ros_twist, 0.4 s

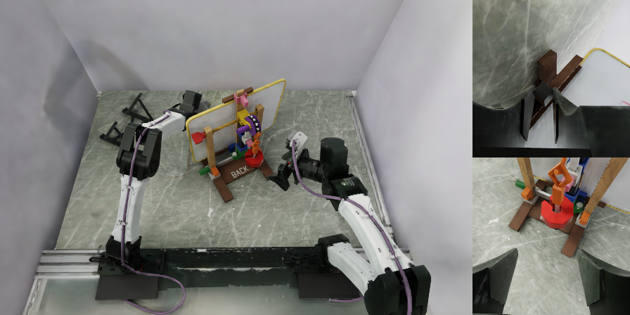R 249 -154 194, 52 76 -39, 83 -56 0, 82. L 474 4 52, 23 -77 -60, 31 -53 79, 25. Camera -180 -11 963, 51 -2 -86, -1 -100 1

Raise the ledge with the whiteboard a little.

right_twist: {linear: {x: 0.000, y: 0.000, z: 0.000}, angular: {x: 0.00, y: 0.00, z: 0.00}}
right_gripper: {position: 0.082}
left_twist: {linear: {x: 0.008, y: -0.013, z: 0.000}, angular: {x: 0.00, y: 0.00, z: 0.00}}
left_gripper: {position: 0.000}
